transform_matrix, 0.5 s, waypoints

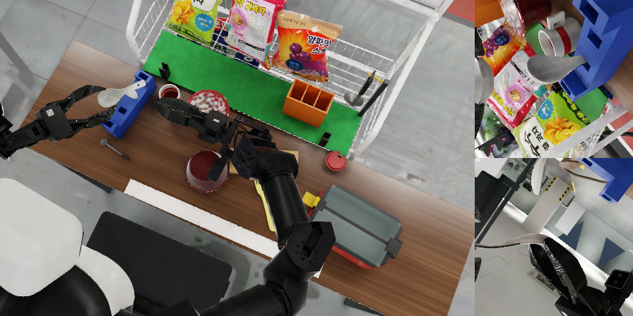R 461 38 219, 2 100 7, -61 -5 79, 34. L 425 167 208, 81 -45 -39, 59 69 42, 42. Camera 175 -279 1249, 22 9 -97, 39 -92 0
right matrix: -0.793 -0.609 0.021 0.461 0.062 -0.046 0.997 0.038 -0.607 0.791 0.074 0.219; gripper: 0.034
left matrix: -0.082 0.587 0.805 0.425 0.568 0.692 -0.447 0.167 -0.819 0.420 -0.390 0.208; gripper: 0.042

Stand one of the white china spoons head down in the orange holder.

right matrix: -0.793 -0.609 0.021 0.461 0.062 -0.046 0.997 0.039 -0.607 0.792 0.074 0.219
left matrix: 0.078 0.647 0.758 0.429 0.602 0.575 -0.553 0.175 -0.794 0.500 -0.345 0.192; gripper: 0.030
